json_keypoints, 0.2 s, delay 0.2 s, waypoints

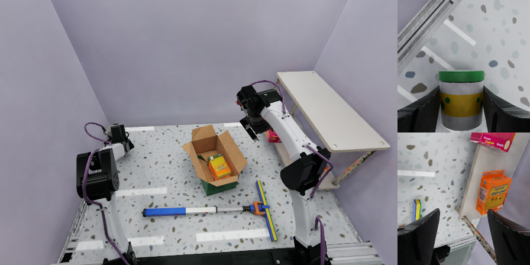R 430 -248 234, 37 -40 -84, 23 -84 50, 66. L 543 450 35, 64 45 -62, 62 -78 9, 56. Camera -89 68 812, 68 -4 -73, -6 -100 0
{"right": {"points": [384.7, -200.1, 334.6, 419.6, -211.8, 212.6, 439.6, -283.5, 255.4]}, "left": {"points": [465.5, 396.5, 109.9, 566.4, 420.9, 38.7, 518.9, 479.9, 32.2]}}

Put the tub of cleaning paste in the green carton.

{"right": {"points": [385.5, -200.4, 335.1, 420.3, -212.0, 213.1, 440.3, -283.7, 255.8]}, "left": {"points": [462.3, 383.2, 100.3, 580.9, 397.4, 63.6, 550.9, 459.9, 56.9]}}
